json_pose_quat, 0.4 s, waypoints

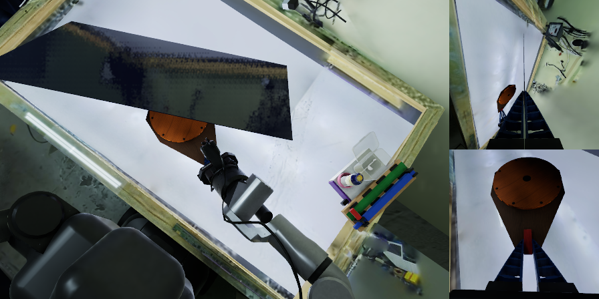R 368 41 20, 21 59 -78, 94 -33 0, 16. L 170 572 277, 81 -3 -59, 57 27 78, 2. Camera 249 -66 927, 18 9 -98, 60 -80 4
{"right": {"position": [0.368, 0.041, 0.020], "rotation": [0.193, -0.770, -0.544, -0.272], "gripper": 0.016}, "left": {"position": [0.170, 0.572, 0.277], "rotation": [0.369, 0.544, 0.705, 0.266], "gripper": 0.002}}

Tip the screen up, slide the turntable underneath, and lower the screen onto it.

{"right": {"position": [0.369, 0.068, 0.023], "rotation": [0.191, -0.773, -0.540, -0.274], "gripper": 0.000}, "left": {"gripper": 0.000}}
